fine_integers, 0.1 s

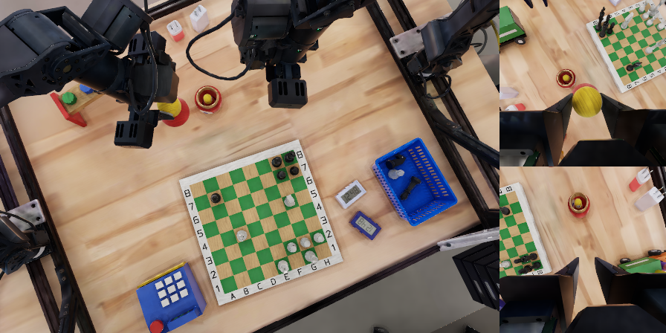R 90 -124 135, 8 24 -97, 92 -38 -2, 23. L 107 76 141, -22 -36 -91, -86 51 0, 40. Camera -115 16 704, 10 -5 -99, -42 -91 0
8983,-12409,13531,-24663,-16474,-3042,2292,10706,7556,14104,13626,-23900,2912,3981

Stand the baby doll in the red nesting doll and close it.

8077,-15616,13845,-24671,-16502,-2996,2254,11564,4481,13850,13742,-23850,3075,2618
